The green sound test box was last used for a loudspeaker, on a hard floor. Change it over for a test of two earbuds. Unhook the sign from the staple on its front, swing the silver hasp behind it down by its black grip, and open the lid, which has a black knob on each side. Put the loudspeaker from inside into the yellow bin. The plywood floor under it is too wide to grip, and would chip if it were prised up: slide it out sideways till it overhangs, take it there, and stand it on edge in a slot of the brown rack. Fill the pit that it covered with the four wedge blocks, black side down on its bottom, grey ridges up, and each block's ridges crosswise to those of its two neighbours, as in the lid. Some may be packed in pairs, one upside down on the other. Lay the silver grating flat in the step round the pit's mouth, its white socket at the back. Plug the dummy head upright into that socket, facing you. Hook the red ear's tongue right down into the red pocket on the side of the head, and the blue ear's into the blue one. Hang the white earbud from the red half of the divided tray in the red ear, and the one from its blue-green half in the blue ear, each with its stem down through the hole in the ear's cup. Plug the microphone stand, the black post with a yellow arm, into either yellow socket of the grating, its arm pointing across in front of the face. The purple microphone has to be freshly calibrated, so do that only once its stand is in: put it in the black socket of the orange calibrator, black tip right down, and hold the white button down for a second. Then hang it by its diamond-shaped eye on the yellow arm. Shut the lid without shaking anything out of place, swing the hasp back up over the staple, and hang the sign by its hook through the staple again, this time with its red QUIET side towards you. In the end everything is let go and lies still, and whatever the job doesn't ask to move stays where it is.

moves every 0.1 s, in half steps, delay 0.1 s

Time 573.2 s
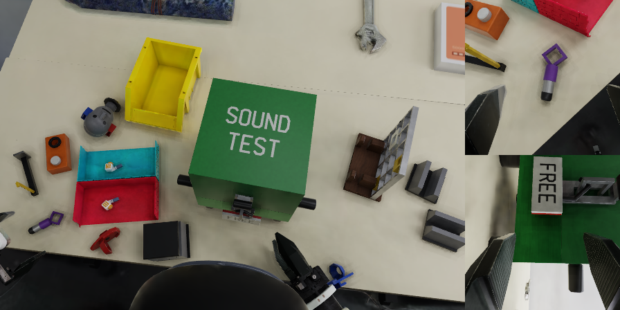C566 R517650282446501584498400500052e556630202 L411657283539569561566525429082e420619220

R490498495
R492498497
R494496499
R496498498
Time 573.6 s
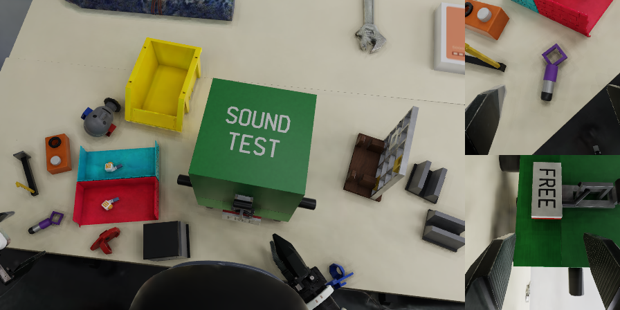C566 R516650282445500584499400500052e556631202 L411657283539569561566525429082e420619220

hold
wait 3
R491504513
R478506526498502502500
R473508537
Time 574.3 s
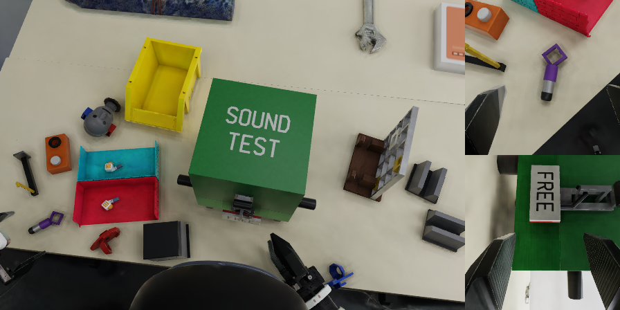C566 R515650282445500584499400500052e555631202 L411657283539569561566525429082e420619220

R473508539
R481506530
R486506521
R493506511
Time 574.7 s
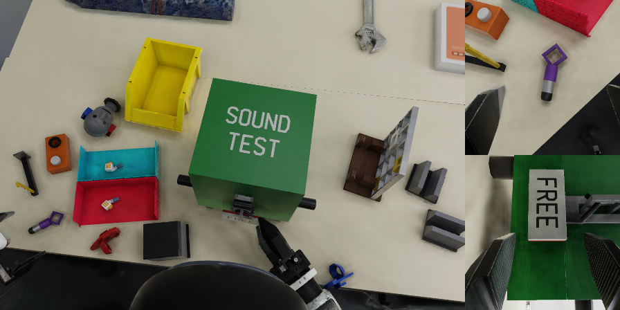C566 R510650288446499584501400500052e552636207 L411657283539569561566525429082e420619220

R496502504
hold
hold
hold
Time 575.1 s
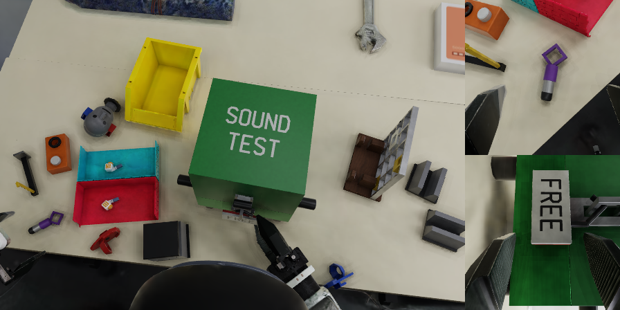C566 R510651289446501584500400501052e552637208 L411657283539569561566525429082e420619220

R498500502502500500470
R498500502502500500470
R500500502500500500484
R500500500500500500492
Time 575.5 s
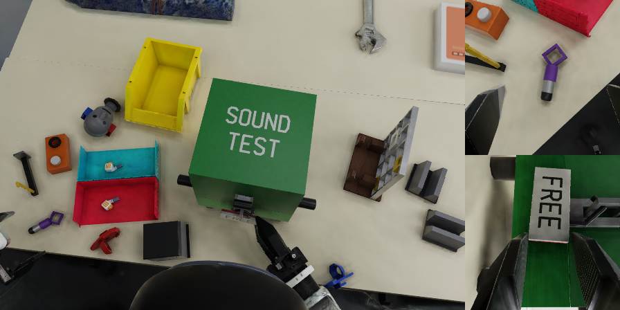C566 R509651289446500584500400500032e552637208 L411657283539569561566525429082e420619220

R500500500500500500491
R500500500500500500491
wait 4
R500490500
R500480500
R510482499
R522490498
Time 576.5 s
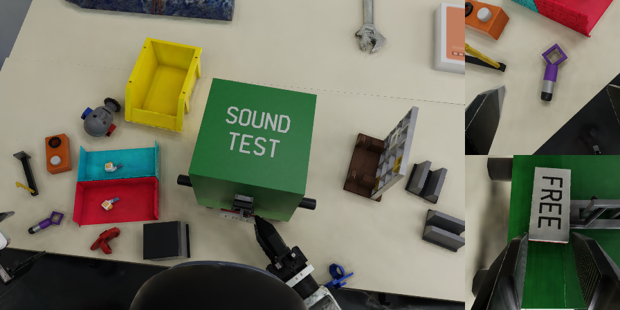C566 R509649290446501584499400500032e552636208 L411657283539569561566525429082e420619220

R530496495
R530496495
R519496486
R508498475
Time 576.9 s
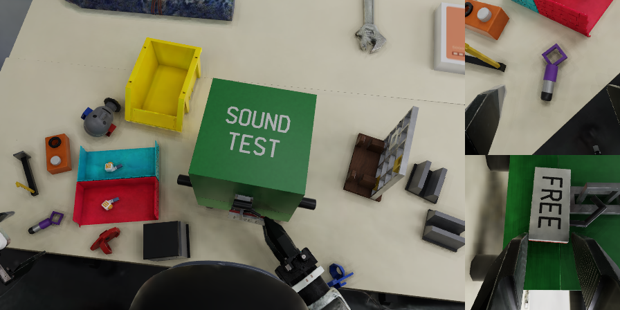C566 R513649289446501584499400500032e554635207 L411657283539569561566525429082e420619220

R504488453494494501490
R506478437488486501490
R510474451480484504490
R512476477474486506490
